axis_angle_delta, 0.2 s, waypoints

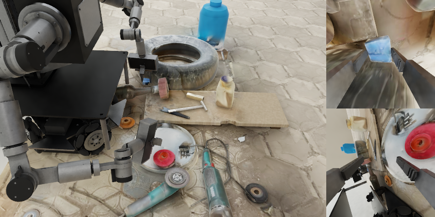R 344 -148 162, 30 80 -51, -19 -48 -86, 68. L 236 351 92, 8 12 -99, -98 19 -5, 45. Camera 418 -939 970, -5 76 -64, 100 7 0

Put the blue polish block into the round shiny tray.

right position: -0.1 4.0 3.2; rotation: 0.10 -0.09 0.99 5.0; gripper: 6.8
left position: 2.1 -2.4 4.3; rotation: -0.97 -0.23 0.09 4.8; gripper: 2.5
